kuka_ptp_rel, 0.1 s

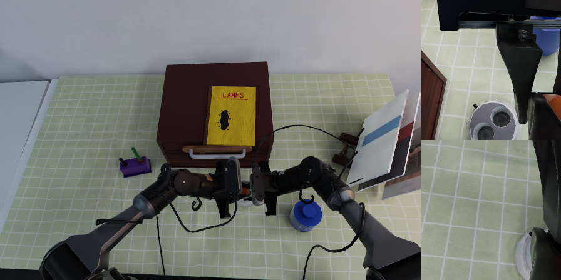R joints 23 89 -61 49 56 -106, 259 -36 163, 0 65 -76, 99 13 11, 24. L joints -38 88 -64 -45 41 74, 252 -23 198, 16 -72 -68, -99 -12 -10, 21. Camera 3 -11 945, 47 10 -88, 7 -99 -8

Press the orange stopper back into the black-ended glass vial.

R: GRIP(0.0)
L: GRIP(0.0)
